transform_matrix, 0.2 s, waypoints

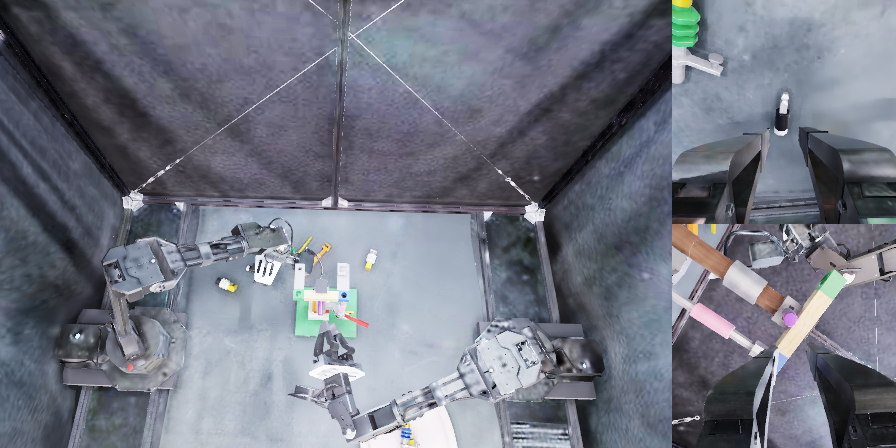R 22 12 223, 95 26 -16, -3 59 80, 21. L 220 196 60, 4 28 -96, -99 16 1, 22. Camera -214 17 1256, 43 -1 -90, 2 -100 3
right matrix: -0.307 -0.026 0.951 0.022 0.761 0.594 0.262 0.012 -0.572 0.804 -0.162 0.223; gripper: 0.021
left matrix: -0.155 -0.987 0.036 0.220 -0.948 0.159 0.277 0.196 -0.279 0.009 -0.960 0.060; gripper: 0.022

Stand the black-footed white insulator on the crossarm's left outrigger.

right matrix: -0.306 -0.027 0.952 0.022 0.761 0.594 0.261 0.012 -0.572 0.804 -0.161 0.223
left matrix: -0.159 -0.986 0.042 0.221 -0.948 0.165 0.272 0.194 -0.275 0.003 -0.962 0.062; gripper: 0.021
